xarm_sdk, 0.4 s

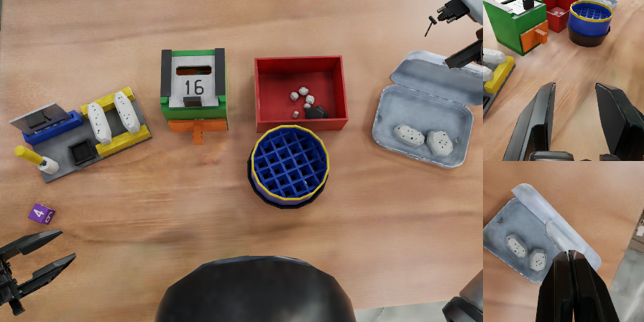R 367 -302 208, 37 -14 -92, 38 -88 29, 0. L 147 247 151, 48 -81 -34, -85 -53 7, 32. Camera 113 16 689, 25 -1 -97, -4 -100 0
right.set_servo_cartesian([367.1, -301.7, 208.1, 162.6, -15.8, 28.1])
right.set_gripper_position(0)
left.set_servo_cartesian([147.0, 247.0, 151.2, 168.5, -69.6, -47.4])
left.set_gripper_position(332)

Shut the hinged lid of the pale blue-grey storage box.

right.set_servo_cartesian([382.2, -322.1, 204.4, 160.5, -31.7, 22.6])
left.set_servo_cartesian([147.1, 247.2, 151.1, 168.5, -69.6, -47.4])
left.set_gripper_position(323)
